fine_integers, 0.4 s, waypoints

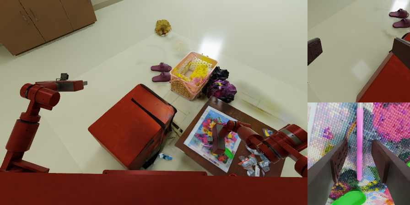R 454 -371 16, 1 0 -100, 98 -18 1, 31. L 644 419 407, 75 2 -66, 3 -100 0, 94. Base. Camera 113 -5 970, 59 2 -81, 2 -100 -1
45409,-37130,1634,24143,20033,56,3121,64447,41904,40678,-28547,-449,-12868,9400,0,0,0

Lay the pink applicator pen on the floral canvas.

45409,-37129,1634,24142,20041,40,0,64451,41909,40722,-28542,-460,-12895,9400,0,0,-1
